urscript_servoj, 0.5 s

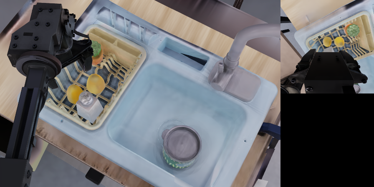R joints 24 4 4 0 83 -36, 288 134 148, -1 0 -100, 87 -49 -1, 49. Camera 94 -103 740, 34 18 -93, 46 -89 0
servoj([0.4240, 0.0653, 0.0655, -0.0040, 1.4430, -0.6298])
rq_move(4)

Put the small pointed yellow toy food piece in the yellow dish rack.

servoj([0.4258, 0.0641, 0.0590, -0.0015, 1.4569, -0.6275])
rq_move(1)
